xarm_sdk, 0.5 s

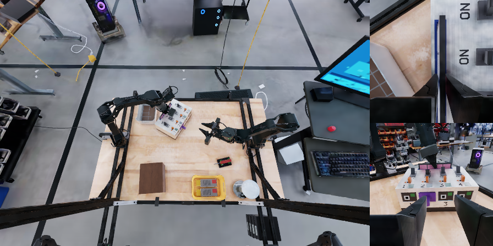R 71 -88 165, 48 85 -21, 87 -49 0, 33. L 211 157 115, 22 -13 -97, -50 -87 0, 6. Camera -296 20 1054, 40 0 -91, 1 -100 0
right.set_servo_cartesian([70.6, -87.6, 164.7, 179.8, -77.9, 60.8])
right.set_gripper_position(354)
left.set_servo_cartesian([211.4, 157.2, 115.1, -179.9, -14.7, -30.0])
left.set_gripper_position(63)

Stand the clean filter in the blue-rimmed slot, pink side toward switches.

right.set_servo_cartesian([70.6, -87.7, 164.6, 179.7, -77.9, 60.8])
right.set_gripper_position(360)
left.set_servo_cartesian([210.7, 158.0, 111.5, -180.0, -14.8, -30.0])
left.set_gripper_position(281)
